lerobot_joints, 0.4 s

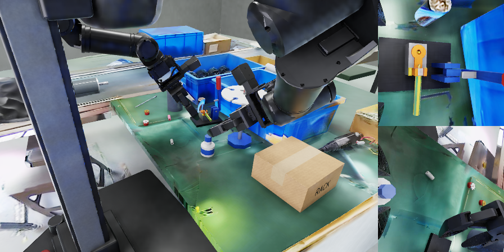R joints -13 -48 57 -80 -5 -19 49, 228 -111 101, -15 75 -64, 98 20 0, 39. L joints 19 3 -15 -102 -1 47 2, 316 107 33, 51 -15 -85, -27 -96 1, 92. Camera -246 -626 523, 51 70 -50, 81 -59 0
{"right_j1.pos": -13.4, "right_j2.pos": -48.3, "right_j3.pos": 57.2, "right_j4.pos": -80.4, "right_j5.pos": -4.8, "right_j6.pos": -18.6, "right_j7.pos": 49.2, "right_grip.pos": 43, "left_j1.pos": 18.8, "left_j2.pos": 2.7, "left_j3.pos": -15.4, "left_j4.pos": -101.7, "left_j5.pos": -1.3, "left_j6.pos": 46.9, "left_j7.pos": 2.0, "left_grip.pos": 100}

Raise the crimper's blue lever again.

{"right_j1.pos": -13.4, "right_j2.pos": -48.2, "right_j3.pos": 57.1, "right_j4.pos": -80.4, "right_j5.pos": -4.8, "right_j6.pos": -18.7, "right_j7.pos": 49.3, "right_grip.pos": 44, "left_j1.pos": 17.5, "left_j2.pos": 2.7, "left_j3.pos": -15.6, "left_j4.pos": -98.5, "left_j5.pos": -1.3, "left_j6.pos": 45.0, "left_j7.pos": 2.0, "left_grip.pos": 100}
